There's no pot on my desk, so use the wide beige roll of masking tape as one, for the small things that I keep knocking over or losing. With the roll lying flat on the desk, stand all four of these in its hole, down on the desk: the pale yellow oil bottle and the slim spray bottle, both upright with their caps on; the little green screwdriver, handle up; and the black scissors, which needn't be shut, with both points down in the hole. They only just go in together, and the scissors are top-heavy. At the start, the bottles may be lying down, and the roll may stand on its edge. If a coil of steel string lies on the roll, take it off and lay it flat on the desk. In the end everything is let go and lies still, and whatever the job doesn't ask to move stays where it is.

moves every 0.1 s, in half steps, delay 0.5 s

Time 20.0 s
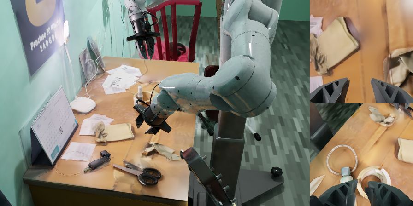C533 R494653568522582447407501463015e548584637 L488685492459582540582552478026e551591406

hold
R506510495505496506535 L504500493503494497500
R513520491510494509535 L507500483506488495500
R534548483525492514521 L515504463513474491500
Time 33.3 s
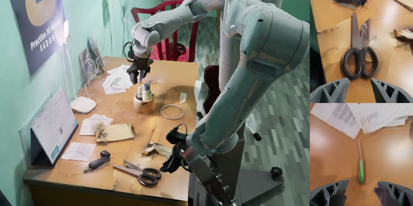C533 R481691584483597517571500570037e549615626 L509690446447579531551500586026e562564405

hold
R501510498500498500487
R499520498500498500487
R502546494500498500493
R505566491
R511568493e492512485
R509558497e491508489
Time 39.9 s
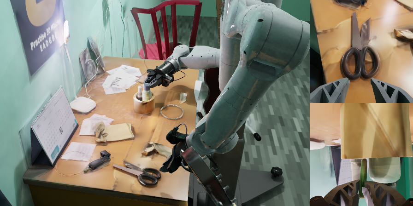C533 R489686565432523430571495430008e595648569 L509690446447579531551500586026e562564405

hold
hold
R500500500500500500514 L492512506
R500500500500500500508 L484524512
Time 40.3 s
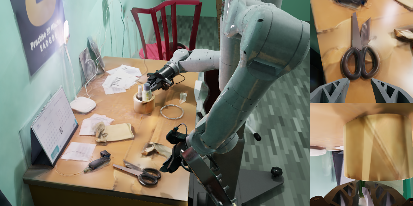C533 R488689566432524431570494429008e593648568 L509690446447579531551500586026e561564405

L468544522
L456560529
R508498509 L454560530
R514496515 L455554526
R529492529 L466540515
R539488539 L476526510
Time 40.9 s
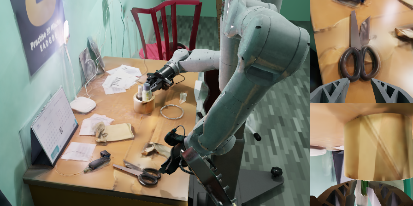C533 R488689566432524431570494429016e593648568 L506696448448579531551500586026e560571404

R533492535 L489512503
R524496524 L495502503
R513498512
R505500506
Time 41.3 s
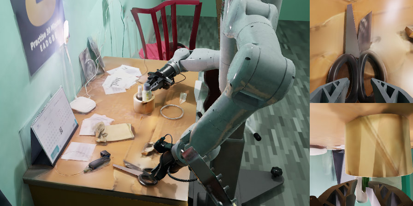C533 R491688568432523430571494430016e594648569 L498707453447579532551500586026e557583404

hold
hold
hold
hold
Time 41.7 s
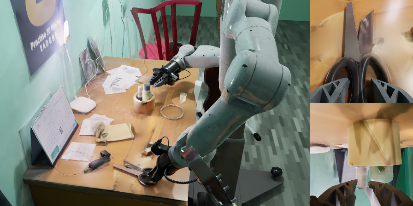C533 R496687573432523431570495429016e597647571 L497708454447579531551500586026e556586404

R505494506 L500500500500498500480
R510488509 L500500500500498500480
R519474520 L501500502500500500491
R527464527 L501500502500500500494
R522472525 L501486502500500500494
R516482517 L500474500500500500494
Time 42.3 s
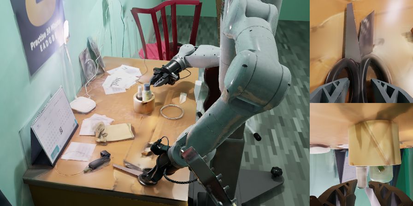C533 R496686574432523430570494429016e598647571 L497708453447579531550500586015e556586404

R508492507 L498448499498502501490
R503498503 L499426504498506501490
L495438517492522506490
L495462525485536508490
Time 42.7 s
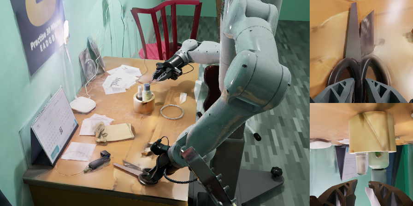C533 R500680578432523430570494429016e601647572 L497707454447579531551500586013e557584404

L498472535479552508490
L497472539474562511490
L493470544475566513490
L493470546477568514490
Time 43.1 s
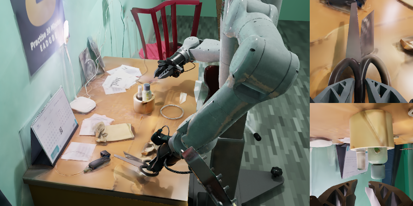C533 R501679579432524431570494429016e602646572 L497696455448579532557504582013e558577404

L491470543478568517490
L493472546480570517490
L494472548484570518490
L492470548488570519490
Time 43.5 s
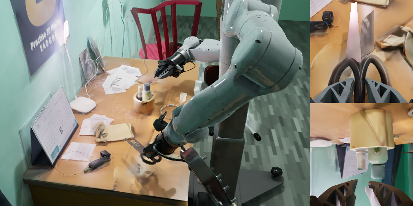C533 R501679579432524431570494429016e602646572 L498691463459583539586521547013e559574404

L493472546488570519490
L493472546490570520490
L492470548494572521490
L491470545495572524490
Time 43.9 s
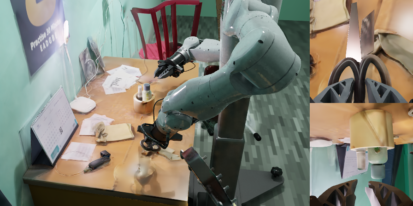C533 R501679579432524431570494429016e602646572 L498686472472585544593535493013e558576404

L491472545499570525490
L493472546501570523490
L493472546503570526490
L491472545505568526490e483560514
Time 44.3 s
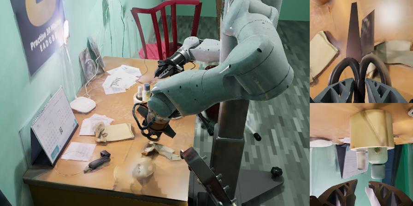C533 R501679579432524431570494429016e602646572 L498681482486586550570544444013e556581404

L493472546509568526490e482566518
L493472546512568524490
L495472546513568527490
L492470548517566528490
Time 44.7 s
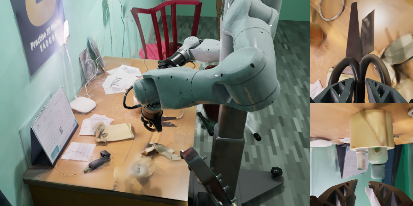C533 R501679579432524431570494429016e602646572 L498676491499584554522552418013e552589406

L500474542517568526490
L500474542519574528490e428466525
L501472544522578532490e432482532
L501472546524580532490e435490537
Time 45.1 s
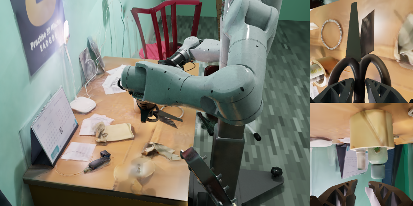C533 R501679579432524431570494429016e602646572 L497670501511581557468558425013e545598410

L501472546528578533490e439494538
L500472544530572532490
L498476541529564528490
L498476543531560528490
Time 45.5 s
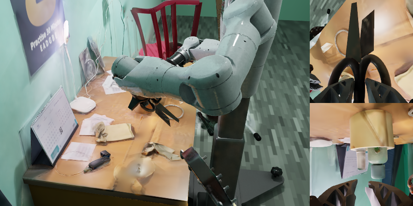C533 R501679579432524431570494429016e602646572 L497665510523576560430556456013e533594414

L498476543536558527490
L498476541538556528490
L495480536532548524490
L495482532527542521490
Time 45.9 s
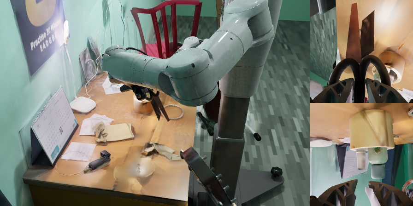C533 R501679579432524431570494429016e602646572 L497659520538570560409539512013e522593422

L496488522519528514490
L496492513510516507490
L496496505505506504490
hold
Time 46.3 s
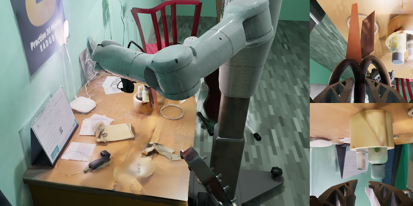C533 R501679579432524431570494429016e602646572 L498654528550563560418512556013e514595430

hold
hold
hold
L495500511
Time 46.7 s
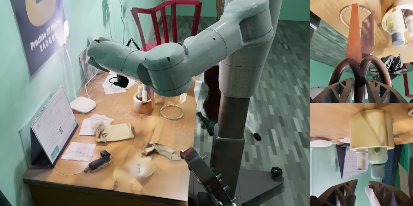C533 R501679579432524431570494429016e602646572 L497653532554561558427500568013e511596435

L491500524
L476500560
L462500585498500499490
L460498592e453492595
L460498586498498499490e462488593
L469516554
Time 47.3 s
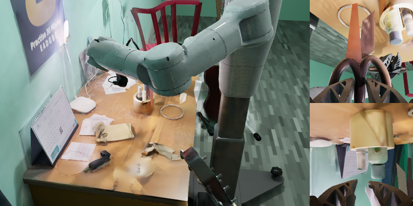C533 R501679579432524431570494429016e602646572 L496653534554561558427500568013e509596439

L486530527
L494550507
L499558502
L501562498
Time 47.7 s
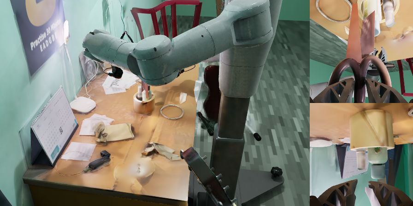C533 R501679579432524431570494429016e602646572 L489652552554561558427500568013e503597452

L502562501497500497490e500514527
L496552501497500489490e497514545
L488544498496500484490
L484534497495498488490
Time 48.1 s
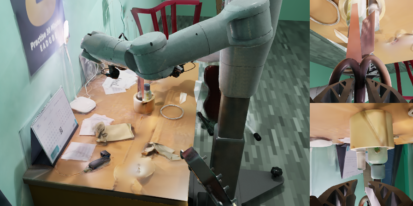C533 R501679579432524431570494429016e602646572 L486660555554561558426500568013e501599461

L490528499497498491490
L496514501
L499506502
hold
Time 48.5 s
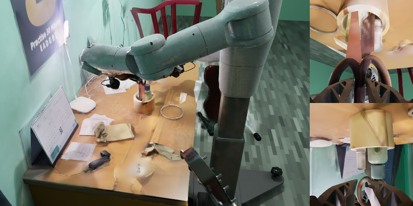C533 R501679579432524431570494429016e602646572 L486670555558558557427506568013e501603467

hold
L500498500500500500514
L500500500500500500513
L500500500500500500509
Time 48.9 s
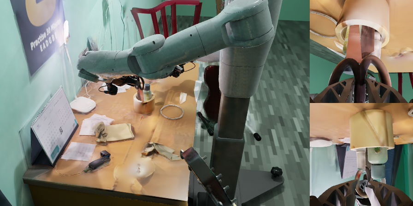C533 R501679579432524431570494429016e602646572 L484674555560557556427510568013e501605473

hold
hold
hold
hold
hold
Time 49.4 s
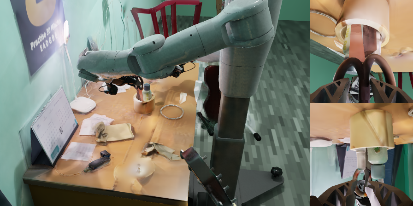C533 R501679579432524431570494429016e602646572 L484674555560557557427510568024e501605474

L492502491
L482504482
L474506474
L471508471
L468510468
L467510469
L470508468497504510500
